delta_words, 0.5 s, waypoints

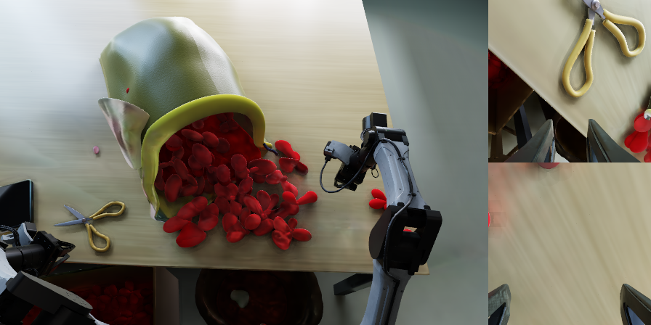R 311 847 425, -19 97 12, 48 -1 88, 82. L -457 816 181, 27 90 34, 53 -43 73, 27. Camera 916, 1 88 48, 100 -1 0

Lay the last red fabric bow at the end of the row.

R left 66 up 3 away 23 tipaway 2 cw 5 tipleft 6 open 1 L right 0 tipaway 0 close 1
